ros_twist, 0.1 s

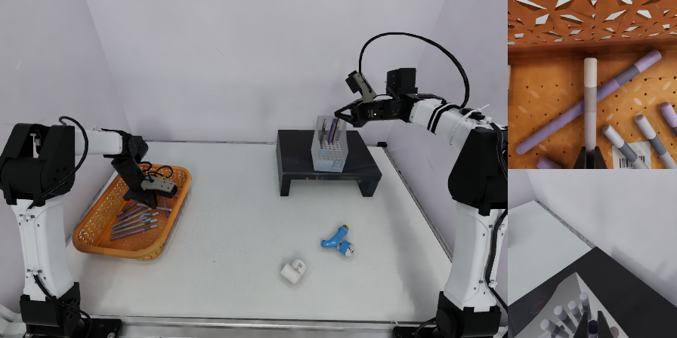R 562 -249 270, 58 70 -42, 76 -65 -4, 7. L 372 341 27, -5 -26 -96, -99 17 1, 7. Camera -169 10 668, 75 1 -66, 2 -100 1

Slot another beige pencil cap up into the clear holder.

right_twist: {linear: {x: 0.000, y: 0.000, z: 0.000}, angular: {x: 0.00, y: 0.00, z: 0.00}}
right_gripper: {position: 0.000}
left_twist: {linear: {x: -0.004, y: 0.006, z: 0.128}, angular: {x: 0.00, y: -0.03, z: -0.01}}
left_gripper: {position: 0.000}
